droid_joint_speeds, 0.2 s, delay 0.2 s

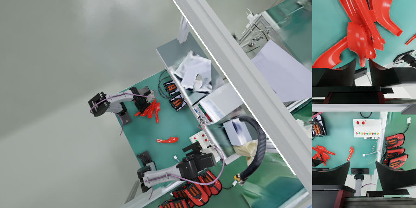R joints -11 85 110 -87 -6 -10, 275 -271 306, 46 1 -89, 1 -100 -1, 87. L joints 0 68 30 -46 22 -6, 141 164 30, 11 -37 -92, 6 -92 38, 42. Camera 124 -100 1252, 11 20 -97, 88 -48 0

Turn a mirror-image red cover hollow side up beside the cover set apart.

[0.00, 0.00, 0.00, 0.00, 0.00, 0.00, 0.00, 0.01, -0.01, 0.00, -0.01, 0.00, 0.01, 0.52]
